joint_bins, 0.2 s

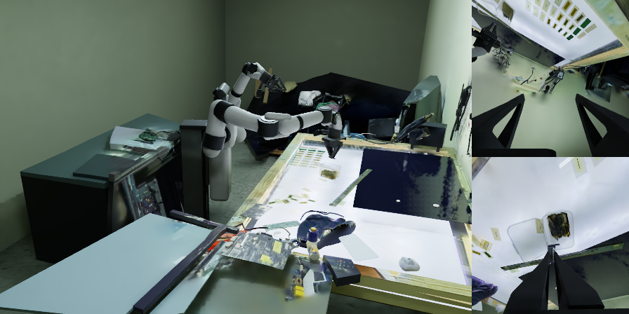R joints -78 31 -56 -82 -7 -6 -96, 555 -71 117, -3 -1 -100, 70 71 -3, 7. L joints 47 94 134 -113 34 -50 -99, 324 268 350, 81 -5 -58, -17 94 -31, 89. Torso joints 636. Base. Camera 271 -1937 781, -8 94 -34, 100 9 0

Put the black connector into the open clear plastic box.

124 112 132 143 125 127 128 0 128 128 128 128 128 128 128 252 128 128 128 128
